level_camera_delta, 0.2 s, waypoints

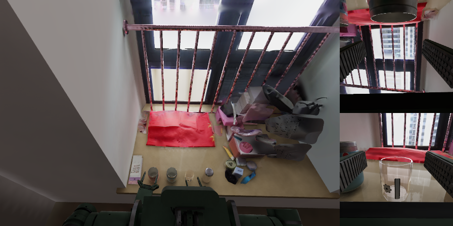R 169 1204 427, -24 -3 97, 97 1 24, 83. L -128 1139 440, 20 14 97, -98 -2 21, 83. Camera 1304, 0 74 67, 100 0 0

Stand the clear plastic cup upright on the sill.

done
